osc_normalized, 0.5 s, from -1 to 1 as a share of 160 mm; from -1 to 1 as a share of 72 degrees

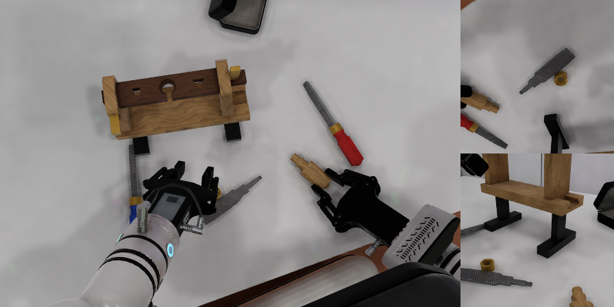R 222 -132 16, 79 36 -50, 41 -91 1, 25. L 293 39 139, 45 -47 -76, 58 80 -15, 32. Camera 163 46 923, 17 -7 -98, -41 -91 0

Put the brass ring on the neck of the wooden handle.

[0.000, 0.000, 0.000, 0.000, 0.000, 0.000, 1.00, -0.037, -0.142, -0.278, 0.349, 0.224, -0.243, -0.01]
